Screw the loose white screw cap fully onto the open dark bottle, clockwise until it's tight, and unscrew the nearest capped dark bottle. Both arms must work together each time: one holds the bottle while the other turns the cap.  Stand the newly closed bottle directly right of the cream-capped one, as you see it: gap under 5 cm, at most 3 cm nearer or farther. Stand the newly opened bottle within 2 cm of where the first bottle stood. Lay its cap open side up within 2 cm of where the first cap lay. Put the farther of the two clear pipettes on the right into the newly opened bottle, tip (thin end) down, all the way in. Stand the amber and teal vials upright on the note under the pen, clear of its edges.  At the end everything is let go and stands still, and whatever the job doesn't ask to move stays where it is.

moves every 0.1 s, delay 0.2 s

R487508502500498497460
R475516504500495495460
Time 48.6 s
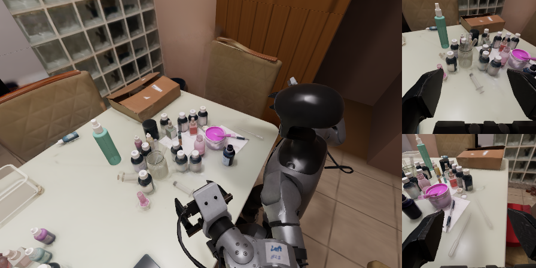C546 R572621417405529515519510598080e631636379 L497607304451529582586500551080e548620259

R467521504500494492469
R466523504499494491489
R465523504500494491500
R468523504499495492500
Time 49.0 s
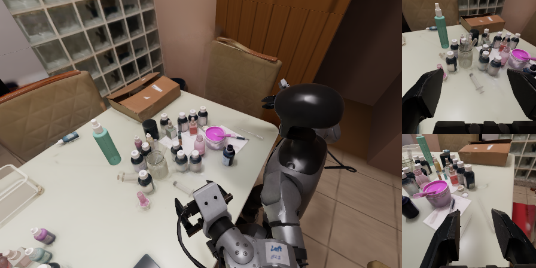C546 R563626418407535510514509599036e628636384 L497607304451529582586500551080e548620259

R467523504499497492500
R465522503500497492500
R469520502500497492500
R469521501500497490500
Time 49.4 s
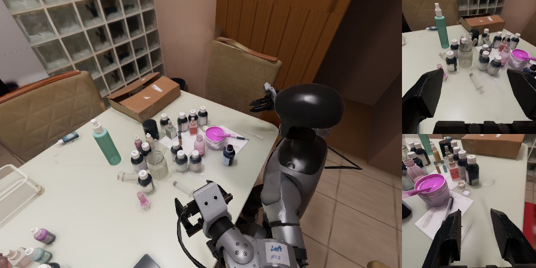C546 R550633419410543505509509599036e622636393 L497607304451529582586500551080e548620259

R467520501500497489500
R474516500500498491500
R475518498499497489500
R473518497499496487500
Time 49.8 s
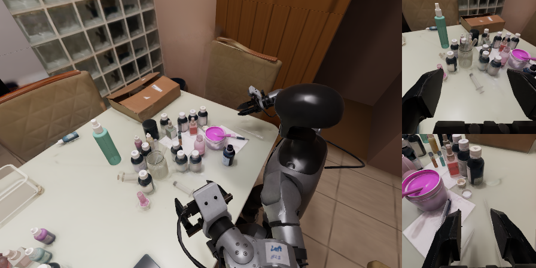C546 R539639420415552502507507600036e613634401 L497607304451529582586500551080e548620259

R468517495500495486500
R470520494499496485500
R471519493499497484500
R472518493500498484500e461484512
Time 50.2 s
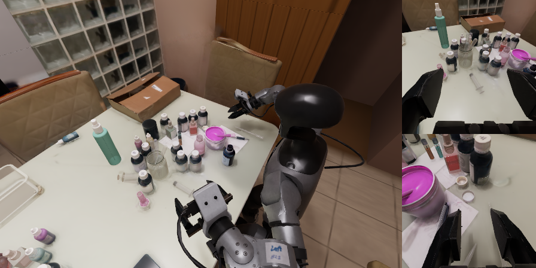C546 R528644419423564498503506600036e602631407 L497607304451529582586500551080e548620259

R484514496500499489500e477486508
R487511494500499490500
R483505494501499493500
R480501494501499493500
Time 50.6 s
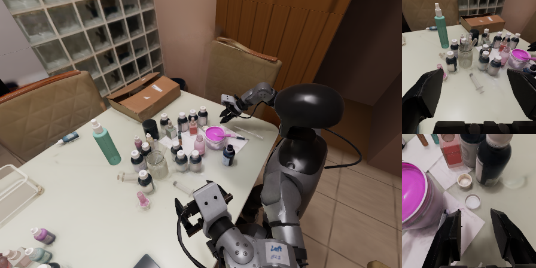C546 R520651418434575497503506600036e590628411 L497607304451529582586500551080e548620259

R488503497501499494500
R490500500502500495500e487486502
R489498500502500497500e490485502
R488496495500499498500
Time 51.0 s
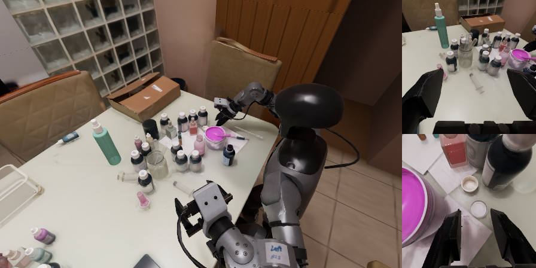C546 R515653416441581498502505600036e583626411 L497607304451529582586500551080e548620259

R488496495500499499500
R488495495500499499500
R488495496501499499500
R489494498e491488500
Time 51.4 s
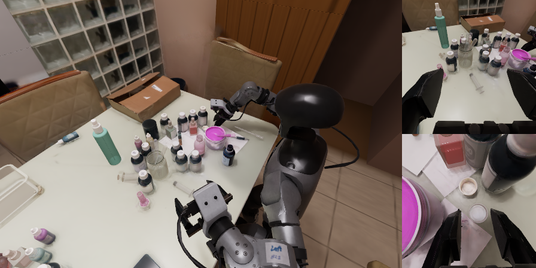C546 R512655415445584497502505600036e580623412 L497607304451529582586500551080e548620259

R492493500e496488501
R494492498
R493491496500498503500
R493488498500499503500
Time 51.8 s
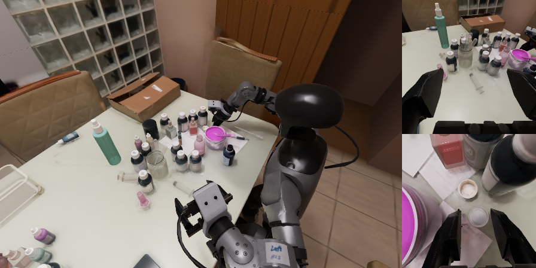C546 R511656415448585498503504600036e578621411 L497607304451529582586500551080e548620259

R494488498500499503500
R496491498
R498495499
R498496500
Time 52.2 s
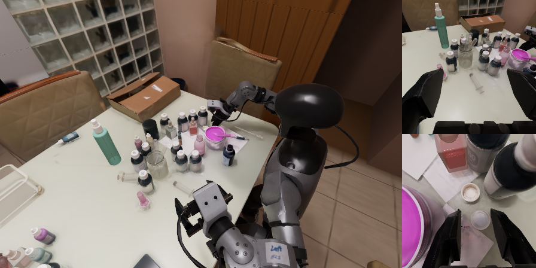C546 R510654415446584498502504600036e577620412 L497607304451529582586500551080e548620259

R499498499
hold
hold
hold
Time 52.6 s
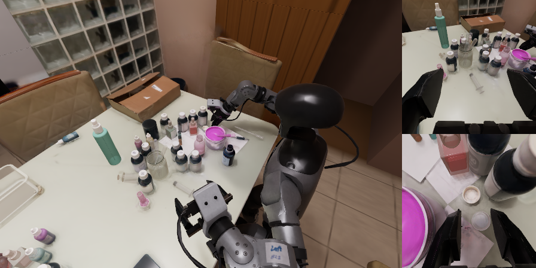C546 R510653415446584498502504600036e577620412 L497607304451529582586500551080e548620259

hold
R495506499
R491510498
R489513500
R490511503
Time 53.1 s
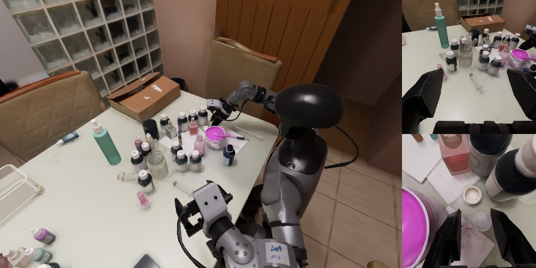C546 R509655413446584496501505600036e576620411 L497607304451529582586500551080e548620259

R491509504
R492509503
R493508504
R493508503
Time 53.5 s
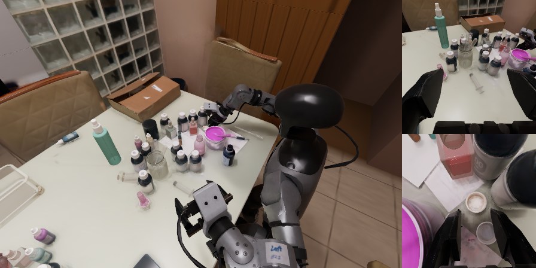C546 R506658413446584496502505600036e574622410 L497607304451529582586500551080e548620259

R495506503
R495506502
R494505503
R494506503
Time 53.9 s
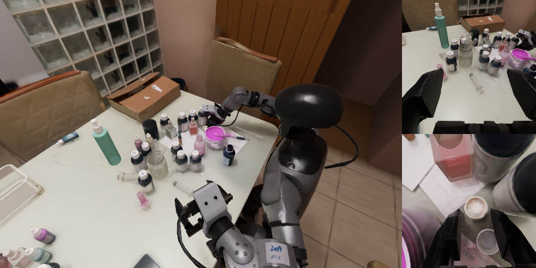C546 R504660413446584497502505600036e572623410 L497607304451529582586500551080e548620259

R496504503
R498502502
R499500502
R499500502
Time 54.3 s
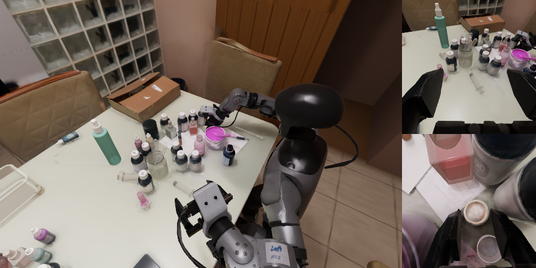C546 R503662413446584497502505600036e571623409 L497607304451529582586500551080e548620259

R499500502
R499500502
R499500502
hold
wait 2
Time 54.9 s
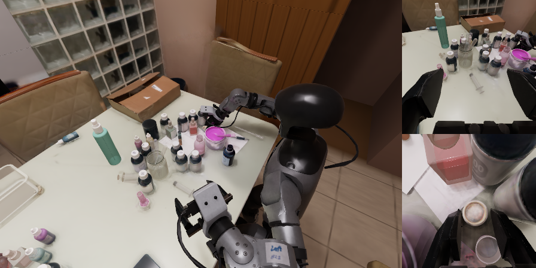C546 R503662414446584498502504600036e571623409 L497607304451529582586500551080e548620259

hold
hold
R500500500500500500464 L500500500500500500464
R500500500500500500464 L500500500500500500464
R504490500500500500474 L500500500500500500477
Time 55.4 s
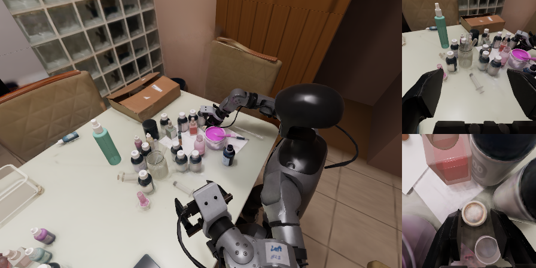C546 R503662414446584498502504600026e571623409 L497607304451529582586500551067e548620259

R507479500500500500474 L500500500500500500495
R510471498496498503474 L502502513502505505500
R511470496491497506490 L504503527505511511500
R511471494487496510490 L506505538506516514500
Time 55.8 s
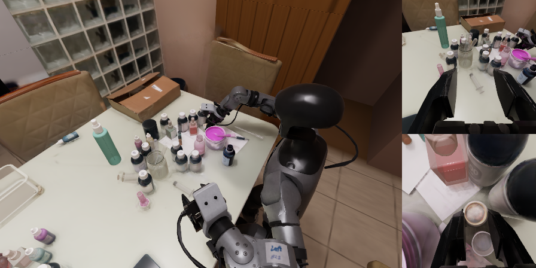C546 R504656415445583499502503600026e574621410 L497607305451527583586501551045e547622260

R511473493484495513490 L507507541505516514500
R509473492482494515490 L507508541505516514500
R508470492482493516490 L507508541505515515500
R507470492483493516490 L507507543505516515500
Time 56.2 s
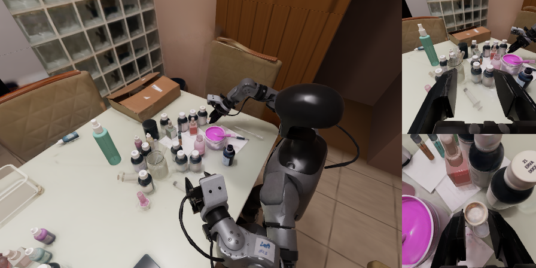C546 R509647415435574484496518598026e581618412 L499608318464511592593514535045e543630262

R508471493483494516490 L508507544504516515500
R508471493483494516490 L510506544504515516500
R508471494483494516490 L511506544504515516500
R505479496488496511490 L509504531503511511500
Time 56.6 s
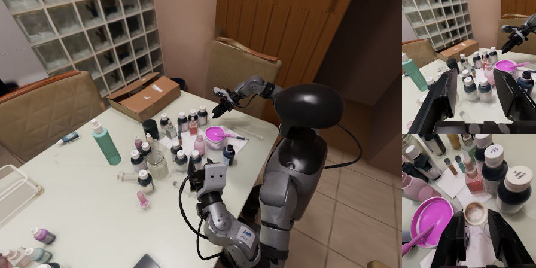C546 R512638413425557466484535593026e587618413 L500610332480500598594529520045e537637266

R506480496488496511490 L508504531502510510500
R508478496486496512490 L510503535502511512500e481498509
R508482498489497510490 L510502528502509510500e485497506
R508480498489497511490 L511503529502509510500
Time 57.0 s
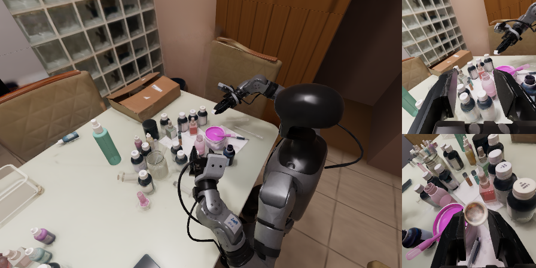C546 R514631412421542455474545586026e591619413 L503611343493493600591541509045e531640270

R509478497487496513490 L511501532503510512500
R512475496484495516490 L515501541504513515500
R512473496484494517490 L515504542503513514500
R508480497489496512490 L512505528501508509500
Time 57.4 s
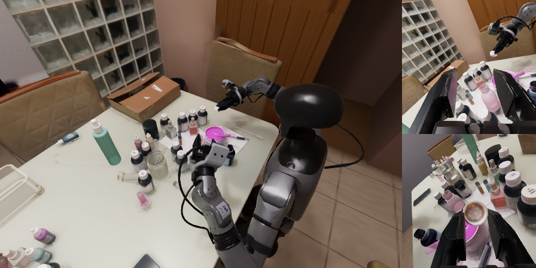C546 R517625411419524447464551578026e593620412 L505611354506489599585553501045e524639274

R508481498489496511490 L512505528501507509500
R509482498488495511490 L514503532502508511500
R509484498488496510490 L514499530503508512500
R509484498489497511490 L515503531502508511500
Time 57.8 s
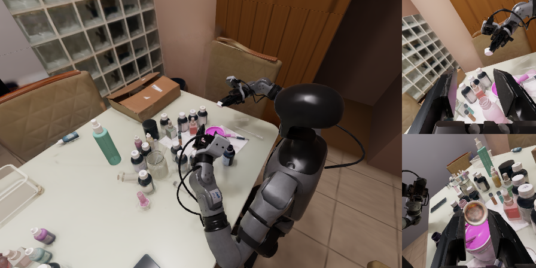C546 R520619411420506440452555569026e595623412 L509611365517487598578563495045e516640283

R510484498488496511490 L516502534502509512500
R510483498488496512490 L518500535503510513500
R510483499489496511490 L518503536502509514500
R511484499489496511490 L519502536503509514500
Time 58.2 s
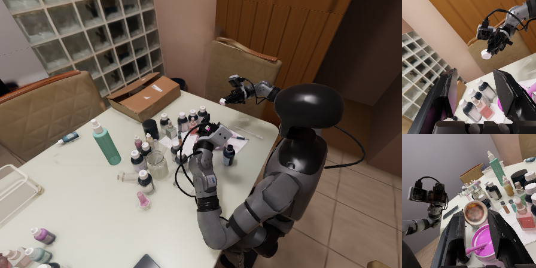C546 R523615410423490436443556560026e595625411 L513612377528487595569572489045e510641294

R510484499489496510490 L519500535504508514500
R508488500491497508490 L515500524502506511500
R507490501492498507490 L513499519502505509500
R507491501493498506490 L513495516503505509500
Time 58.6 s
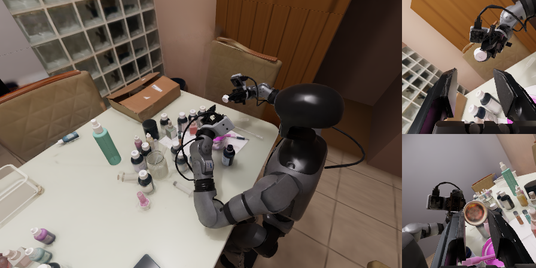C546 R525611410428475435434555552026e595627411 L517614389537489592558580486045e508641306

R507492501493498505490 L513493516504505508500
R507493501494498505490 L511494513503504508500
R506494501495499504490 L511494511503504507500
R505495501495499503490 L510492508503504506500
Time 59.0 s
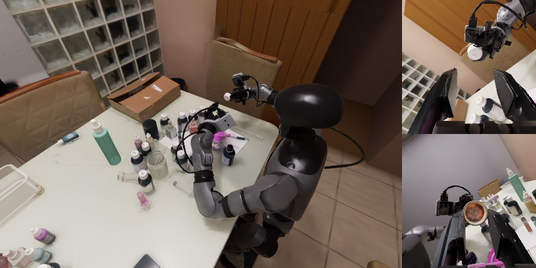C546 R527609410431468435430553547026e595628410 L519615394541491591553583484045e507641312

R505495501495499503490 L510491507503504505500
R505495500495499503490 L510491506503504505500
R505496501496499503490 L510490506504503505500
R505495500496499503490 L510490506504503505500
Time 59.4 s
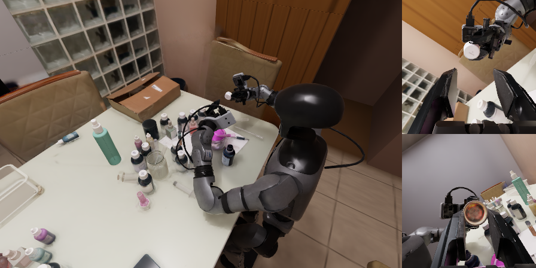C546 R527608410433464435428553545026e595629410 L520615398544492589550585483045e507640316

R504496500497499502490 L509490503504503505500
R503497501497500502490 L507489501503502504500
R503498501e500505498 L506489499503502503500
R503498501 L507489499503502503500
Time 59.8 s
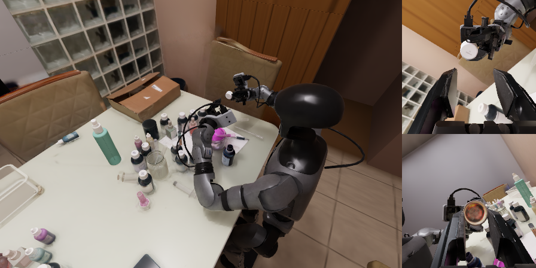C546 R528607410434462435427552544026e595630410 L521615399545493589547586483045e507640318

R502501500 L507489499503502503500
R501502500 L507489499503502503500
L506492499503502502500
L504495499
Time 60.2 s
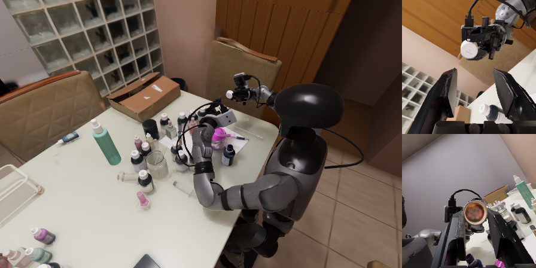C546 R529607410434460436426552543026e595630410 L522614399546492589546587484045e507639318

L502497499
L500498500
hold
hold
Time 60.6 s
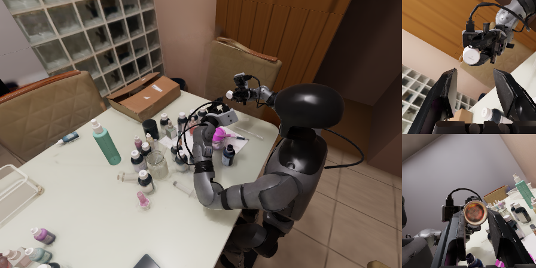C546 R529606410434460436426552543026e595630410 L523613399547491588545588485045e507639319

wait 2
L504498508
L508496514
L510497517
L506501513
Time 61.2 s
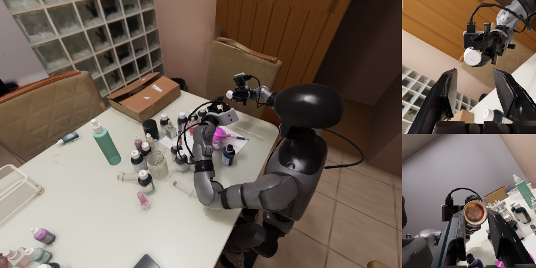C546 R529606410434460436426552543026e595631409 L525611401548490587545588486045e507638320

L505502511
L504502510
L504502510
L504502509
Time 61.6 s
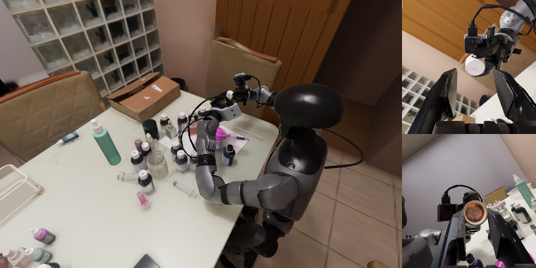C546 R529607410434460436426552543026e595631409 L527611405547490588545588486045e508637324

L503501509
L504501508
L503501507
L502502505
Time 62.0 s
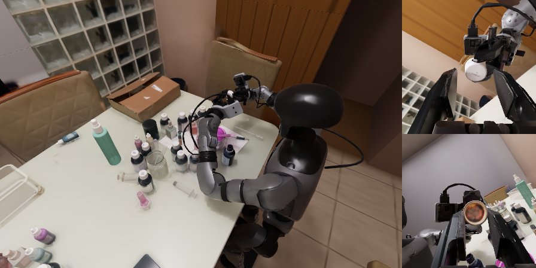C546 R529607410434460436426552543026e595631409 L528610408547491588545588485045e509637327

L501502503
L501502501
hold
hold
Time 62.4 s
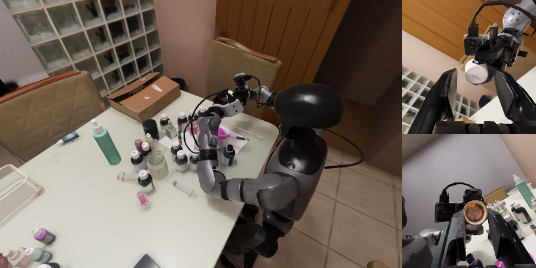C546 R529607410434460436426552543026e595631409 L528611409547491588545588485045e509636328

L502501501
hold
hold
hold
hold
